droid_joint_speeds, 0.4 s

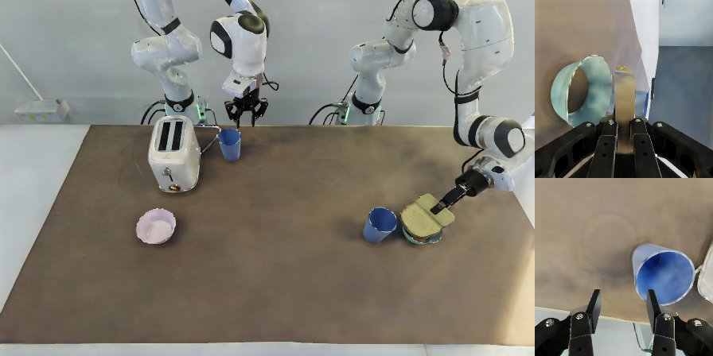R joints 17 -20 28 -139 6 118 27, 304 -104 160, 2 -9 -100, 25 -96 9, 48. L joints 11 21 14 -121 -83 104 47, 607 471 103, 50 -80 -33, 19 -27 94, 13. Camera 1047 -36 891, -58 1 -82, 0 100 1

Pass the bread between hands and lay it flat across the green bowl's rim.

[-0.01, 0.02, 0.02, -0.04, -0.01, 0.06, 0.02, 0.45, 0.00, 0.06, -0.02, 0.02, -0.02, 0.01, 0.03, 0.85]
